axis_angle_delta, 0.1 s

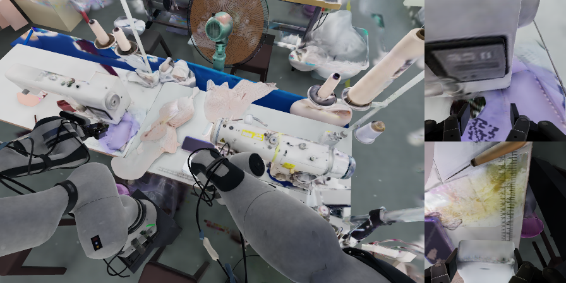R 309 207 73, -14 50 -85, -96 -28 0, 71. L 176 749 64, 66 21 -73, 27 -96 -4, 58. Camera 134 23 920, 34 26 -91, 61 -79 0

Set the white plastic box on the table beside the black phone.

right position: 0.5 1.1 -2.2; rotation: -0.37 0.19 0.91 0.3; gripper: 3.1
left position: 0.0 0.0 0.0; gripper: 5.8
